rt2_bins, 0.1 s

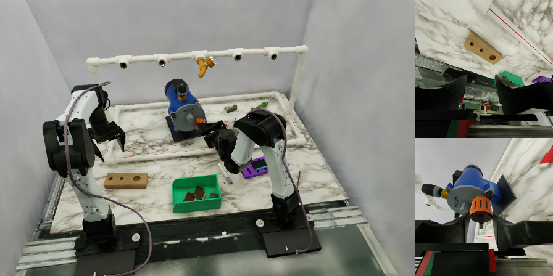R 413 -67 122, 98 21 0, 7 -35 -94, 52. L 277 291 170, 0 1 -100, 52 -85 0, 72. Camera -425 22 886, 71 -9 -70, -12 -99 0

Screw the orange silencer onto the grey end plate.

0 127 128 128 128 128 128 202 128 128 128 128 128 128 39
